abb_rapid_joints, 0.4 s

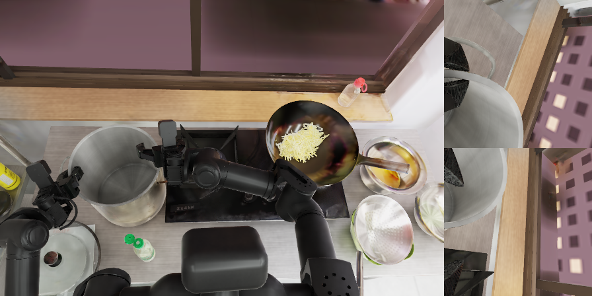R joints -67 -7 76 -92 -103 16 -68, 536 184 359, 71 32 -63, 26 -95 -19, 95. L joints 20 42 35 -121 84 53 33, 454 471 295, 77 11 -63, 29 -94 19, 12. Camera 0 37 1347, 46 -7 -89, -3 -100 7
T_ROB_R: MoveAbsJ [-66.6,-7.4,75.8,-91.6,-103.5,16.1,-68.3], vmax, fine, tool0;
T_ROB_R: g_MoveTo 94.6;
T_ROB_L: MoveAbsJ [19.6,42.2,35.0,-120.6,84.0,53.4,32.8], vmax, fine, tool0;
T_ROB_L: g_MoveTo 12.4;

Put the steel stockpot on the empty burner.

T_ROB_R: MoveAbsJ [-66.4,-7.3,76.2,-91.2,-103.1,16.0,-67.3], vmax, fine, tool0;
T_ROB_R: g_MoveTo 55.1;
T_ROB_L: g_MoveTo 0.0;
